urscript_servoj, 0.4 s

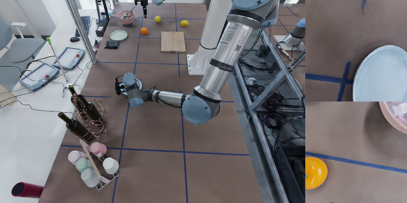R joints 67 -81 92 -81 129 20, 552 -604 129, -1 -3 -100, 18 -98 2, 88. L joints -55 -111 -70 -152 -133 -81, 586 382 66, 11 -41 -91, 22 -88 43, 88. Camera 383 1102 1001, 4 -56 -83, -100 -5 -1
servoj([1.1771, -1.4183, 1.6039, -1.4184, 2.2450, 0.3407]) # right
rq_move(0) # right
servoj([-0.9519, -1.9347, -1.2259, -2.6453, -2.3179, -1.4101]) # left
rq_move(0) # left

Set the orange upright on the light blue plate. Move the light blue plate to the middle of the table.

servoj([0.9926, -1.3001, 1.5111, -1.2843, 2.1842, 0.5812]) # right
